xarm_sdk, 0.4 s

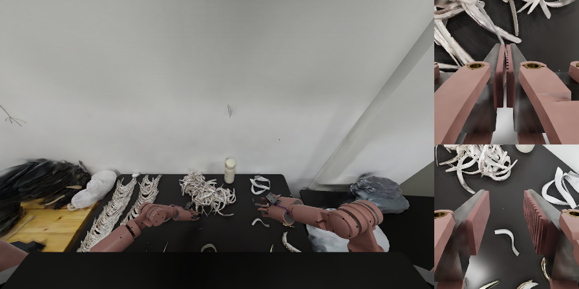R 366 -191 278, 55 25 -80, 61 -77 18, 29. L 415 99 52, 29 -54 -80, -63 -73 26, 1. Base. Camera 56 0 884, 75 0 -66, 0 -100 0
right.set_servo_cartesian([365.6, -190.6, 278.3, 167.6, -35.5, 45.4])
right.set_gripper_position(302)
left.set_servo_cartesian([414.7, 99.5, 52.2, 161.7, -33.1, -30.8])
left.set_gripper_position(15)
base.move(0.0, 0.0, 0.0)

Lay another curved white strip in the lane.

right.set_servo_cartesian([365.7, -190.8, 278.3, 167.5, -35.4, 45.4])
right.set_gripper_position(311)
left.set_servo_cartesian([395.1, 98.9, 51.6, 162.2, -33.2, -31.2])
left.set_gripper_position(0)
